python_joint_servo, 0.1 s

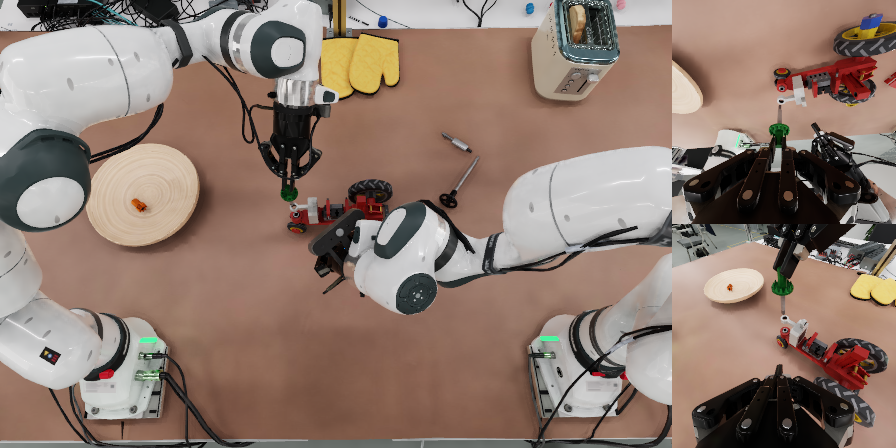R joints 59 12 11 -132 -90 159 111, 204 45 148, 48 41 -78, 66 -75 2, 0. L joints -30 25 -15 -94 -14 83 -31, 314 125 242, -63 12 -77, -20 -98 0, 14. Camera -84 15 1045, 36 1 -93, -1 -100 -1
right.servo_j([1.038, 0.207, 0.189, -2.312, -1.566, 2.783, 1.938])
right.gripper.move(0.000)
left.servo_j([-0.516, 0.436, -0.268, -1.634, -0.240, 1.457, -0.542])
left.gripper.move(0.014)

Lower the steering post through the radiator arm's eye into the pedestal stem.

left.servo_j([-0.516, 0.438, -0.269, -1.638, -0.240, 1.467, -0.538])
left.gripper.move(0.000)
